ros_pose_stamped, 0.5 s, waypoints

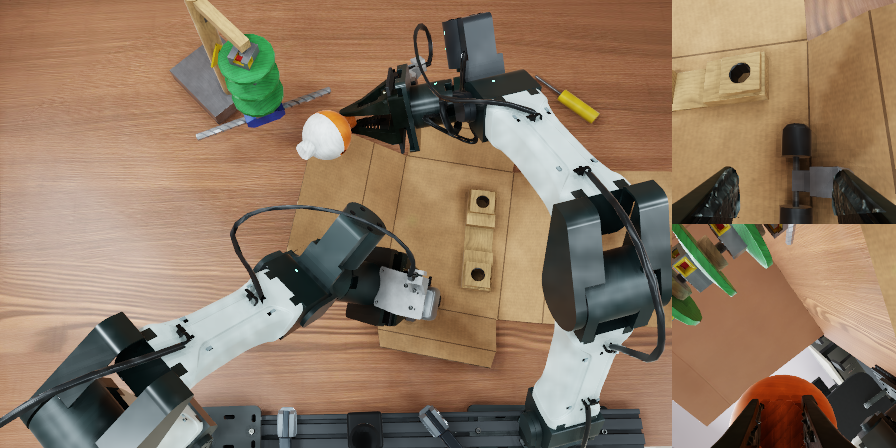R 407 13 188, -3 97 -25, -55 -23 -80, 21. L 191 -69 76, 2 -71 -70, -95 20 -24, 40. Camera 20 2 890, 32 4 -95, -1 -100 -5
right_pose: {position: {x: 0.4072, y: 0.0127, z: 0.1879}, orientation: {x: -0.761, y: 0.219, z: 0.188, w: 0.581}}
right_gripper: {position: 0.0214}
left_pose: {position: {x: 0.1906, y: -0.0687, z: 0.0762}, orientation: {x: 0.545, y: -0.744, z: 0.318, w: 0.219}}
left_gripper: {position: 0.0403}

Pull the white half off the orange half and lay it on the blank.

right_pose: {position: {x: 0.4074, y: 0.0126, z: 0.1877}, orientation: {x: -0.761, y: 0.220, z: 0.187, w: 0.581}}
right_gripper: {position: 0.0000}
left_pose: {position: {x: 0.2151, y: 0.0005, z: 0.1278}, orientation: {x: 0.513, y: -0.696, z: 0.460, w: 0.203}}
left_gripper: {position: 0.0405}
